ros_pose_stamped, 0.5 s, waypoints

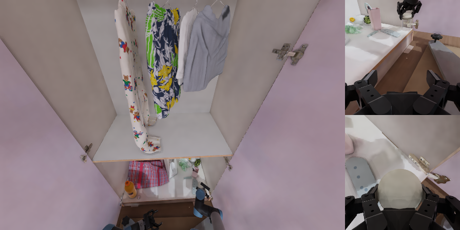R 624 -396 103, 34 -34 -88, -69 -72 1, 64. L 446 57 127, 37 -82 -43, -91 -42 1, 85. Camera 174 -32 1463, 80 -6 -60, -6 -100 1
right_pose: {position: {x: 0.6238, y: -0.3964, z: 0.1026}, orientation: {x: 0.899, y: -0.361, z: 0.229, w: 0.095}}
right_gripper: {position: 0.0637}
left_pose: {position: {x: 0.4457, y: 0.0567, z: 0.1268}, orientation: {x: 0.712, y: -0.454, z: 0.449, w: 0.292}}
left_gripper: {position: 0.0849}

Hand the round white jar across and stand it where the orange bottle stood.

right_pose: {position: {x: 0.6149, y: -0.3148, z: 0.1097}, orientation: {x: 0.975, y: -0.125, z: 0.178, w: 0.054}}
right_gripper: {position: 0.0237}
left_pose: {position: {x: 0.4460, y: 0.0571, z: 0.1265}, orientation: {x: 0.712, y: -0.454, z: 0.449, w: 0.291}}
